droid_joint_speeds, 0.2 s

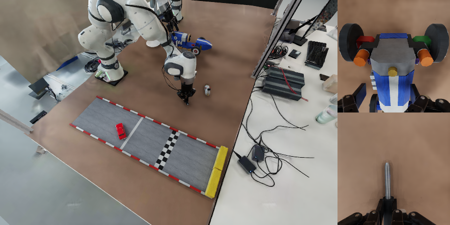R joints -6 34 9 -115 -19 151 -118, 611 -483 16, 6 -6 -100, 68 73 0, 18. L joints -33 18 -41 -120 52 128 69, 279 -3 184, 46 5 -89, -9 100 1, 76. Camera 846 -1128 869, -28 48 -83, 87 49 -2

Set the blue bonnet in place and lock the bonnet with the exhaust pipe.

[0.00, 0.00, 0.00, 0.00, 0.00, 0.00, 0.00, 1.00, 0.33, -0.13, -0.23, 0.08, -1.00, 0.00, 0.79, 0.13]
